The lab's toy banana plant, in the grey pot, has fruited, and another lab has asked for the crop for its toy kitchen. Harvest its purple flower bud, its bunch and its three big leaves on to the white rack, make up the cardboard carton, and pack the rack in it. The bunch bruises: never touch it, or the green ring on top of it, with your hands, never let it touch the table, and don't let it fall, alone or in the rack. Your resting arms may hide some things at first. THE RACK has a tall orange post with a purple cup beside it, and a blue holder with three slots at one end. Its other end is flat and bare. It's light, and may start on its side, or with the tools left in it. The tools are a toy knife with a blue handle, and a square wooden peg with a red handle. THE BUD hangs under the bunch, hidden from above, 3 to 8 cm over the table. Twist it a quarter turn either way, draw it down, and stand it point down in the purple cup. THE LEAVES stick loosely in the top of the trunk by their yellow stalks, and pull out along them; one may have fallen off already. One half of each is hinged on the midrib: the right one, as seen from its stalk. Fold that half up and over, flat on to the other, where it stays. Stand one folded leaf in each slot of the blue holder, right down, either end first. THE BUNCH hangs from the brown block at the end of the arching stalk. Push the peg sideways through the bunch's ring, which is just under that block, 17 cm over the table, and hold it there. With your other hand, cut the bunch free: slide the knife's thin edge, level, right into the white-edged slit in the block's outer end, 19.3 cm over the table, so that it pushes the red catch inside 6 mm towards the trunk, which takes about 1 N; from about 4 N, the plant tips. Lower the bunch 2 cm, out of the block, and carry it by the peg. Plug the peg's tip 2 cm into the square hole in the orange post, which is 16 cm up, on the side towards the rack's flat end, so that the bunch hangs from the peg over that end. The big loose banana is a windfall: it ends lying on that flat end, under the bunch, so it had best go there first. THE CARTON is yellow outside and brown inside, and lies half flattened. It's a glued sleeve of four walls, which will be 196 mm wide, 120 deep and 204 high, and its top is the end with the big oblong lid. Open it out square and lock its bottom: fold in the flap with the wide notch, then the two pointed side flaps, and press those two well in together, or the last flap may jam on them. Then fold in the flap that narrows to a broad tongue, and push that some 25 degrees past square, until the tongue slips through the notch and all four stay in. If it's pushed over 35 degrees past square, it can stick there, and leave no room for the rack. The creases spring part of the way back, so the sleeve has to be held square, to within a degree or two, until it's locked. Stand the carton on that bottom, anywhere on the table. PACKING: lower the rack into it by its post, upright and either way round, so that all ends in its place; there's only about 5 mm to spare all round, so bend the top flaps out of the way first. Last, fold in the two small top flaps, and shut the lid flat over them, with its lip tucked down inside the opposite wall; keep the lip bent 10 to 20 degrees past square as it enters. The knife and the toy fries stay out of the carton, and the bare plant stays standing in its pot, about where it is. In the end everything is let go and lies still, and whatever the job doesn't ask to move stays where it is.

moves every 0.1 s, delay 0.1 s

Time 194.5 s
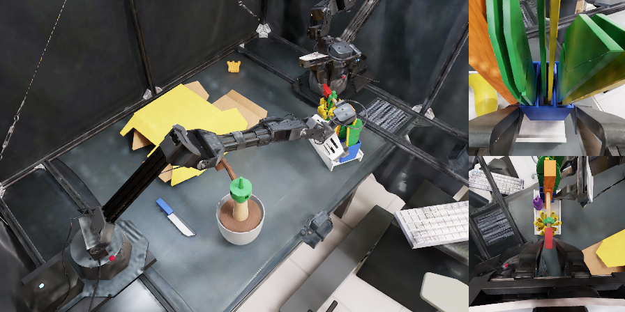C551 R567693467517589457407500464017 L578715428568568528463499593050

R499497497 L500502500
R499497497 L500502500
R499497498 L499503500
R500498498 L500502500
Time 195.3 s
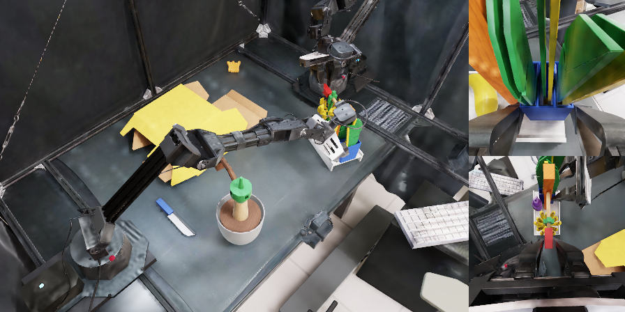C551 R566692467516589456407500464017 L578715428568568528463499593050

L500502500
L500502500
L499502501
hold
R500500498 L500502500
R500500495501500499490 L500502500
R501500493
R502499492 L499503500
R502499493
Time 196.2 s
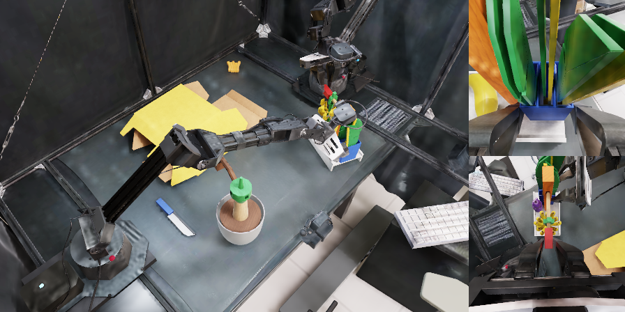C551 R567692465517589457407501464017 L578715428568568528463499593050

R502500493 L500502500
R502500493
R502500493 L500502500
R502499492
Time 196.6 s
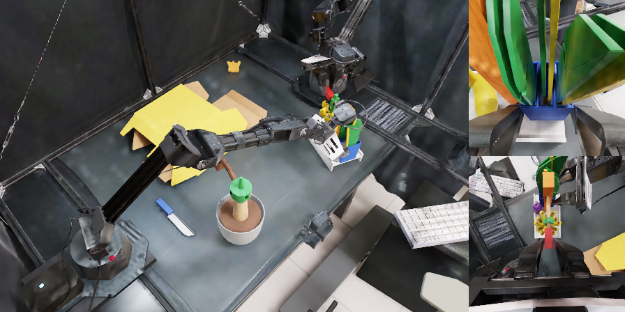C551 R568692463517589457407501464017 L578715428568568528463499593050

R502500492
R502499493
R502499493
R501500495
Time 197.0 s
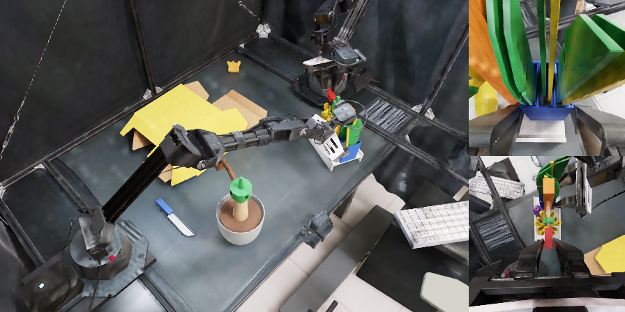C551 R569692461517589458407501464017 L578715428568568528463499593050

R500500497
L499502501
hold
L499502501
L500503500
L500502500
hold
L500502501
L500502501
L500502500
L500503501
L500502501
